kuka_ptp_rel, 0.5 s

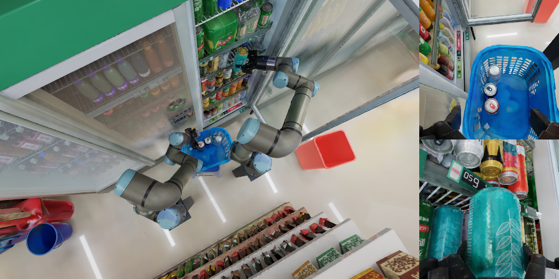R joints 34 -88 105 -88 -21 -110, 568 -474 1300, 70 62 -34, -66 75 0, 66. L joints 36 -72 131 -169 -103 -139, 360 -57 971, 1 -39 -92, -99 10 -5, 88. Camera 49 18 2397, 18 -10 -98, -50 -87 0

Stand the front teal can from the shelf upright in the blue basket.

R: PTP_REL {A1 -2.77, A2 -3.59, A3 -0.54, A4 10.41, A5 -1.10, A6 -6.78}
R: GRIP(26.0)
L: PTP_REL {A1 -2.15, A2 0.16, A3 -3.24, A4 2.66, A5 0.73, A6 -2.06}
